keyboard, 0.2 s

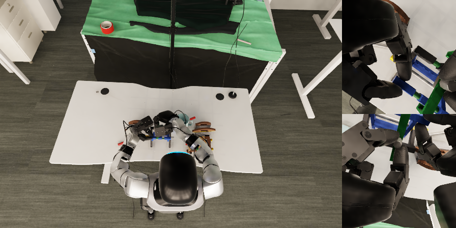R -43 982 468, -30 93 -21, -71 -7 70, 9, tips 4 75 128, 3 93 124, -44 44 62. L -88 1023 434, 64 68 -36, -1 -45 -89, 13, tips 18 -72 127, 17 -87 130, -33 -36 59. Camera 1129, 2 87 50, 100 -2 0

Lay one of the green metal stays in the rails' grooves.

R> a4 f3 w2 x9 L> a2 r2 w3 k1 x13
